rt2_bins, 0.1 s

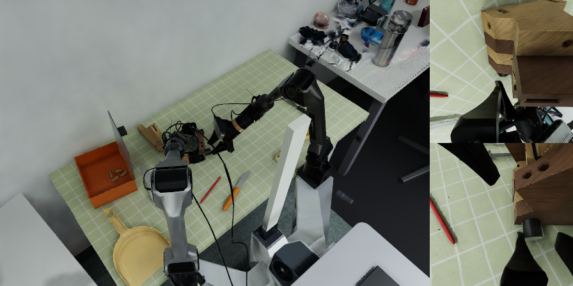R 322 -80 38, 28 67 -69, 92 -39 -1, 42. L 330 -15 113, 30 -59 -75, 76 -32 56, 90. Camera -321 443 1147, 47 -39 -79, -64 -77 0

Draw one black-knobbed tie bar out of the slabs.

0 129 130 126 128 128 128 148 129 126 126 128 128 128 27
